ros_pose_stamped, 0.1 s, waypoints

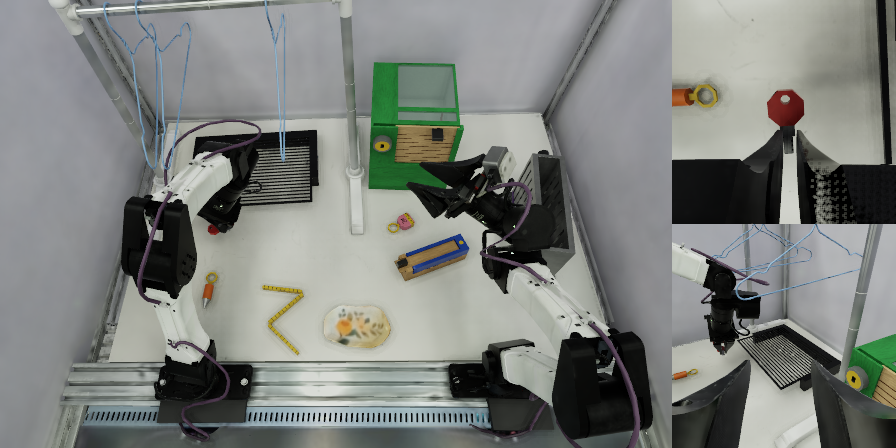R 295 -138 338, 50 80 33, 85 -53 1, 46. L 341 299 86, 0 55 -84, 99 -13 -9, 11. Camera -174 -13 980, 50 4 -87, 0 -100 -4
right_pose: {position: {x: 0.2949, y: -0.1375, z: 0.3376}, orientation: {x: -0.504, y: -0.283, z: -0.716, w: 0.392}}
right_gripper: {position: 0.0465}
left_pose: {position: {x: 0.3411, y: 0.2991, z: 0.0861}, orientation: {x: -0.728, y: -0.623, z: -0.186, w: 0.218}}
left_gripper: {position: 0.0109}

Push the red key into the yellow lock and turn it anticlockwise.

right_pose: {position: {x: 0.2879, y: -0.1051, z: 0.2582}, orientation: {x: -0.529, y: -0.343, z: -0.662, w: 0.405}}
right_gripper: {position: 0.0511}
left_pose: {position: {x: 0.3106, y: 0.2656, z: 0.0921}, orientation: {x: -0.814, y: -0.516, z: -0.172, w: 0.204}}
left_gripper: {position: 0.0000}
